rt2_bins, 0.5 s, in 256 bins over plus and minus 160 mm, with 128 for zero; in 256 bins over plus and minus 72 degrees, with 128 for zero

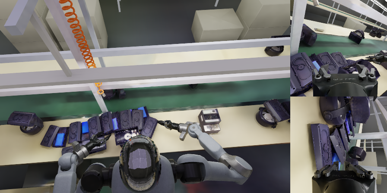R 413 -139 116, 45 82 -35, 23 27 94, 15. L 309 238 238, 67 -64 -38, -51 -77 40, 77. Camera -105 -18 1390, 51 -2 -86, -7 -100 -2

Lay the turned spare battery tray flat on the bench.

0 99 120 93 122 125 133 154 128 128 128 128 128 128 65
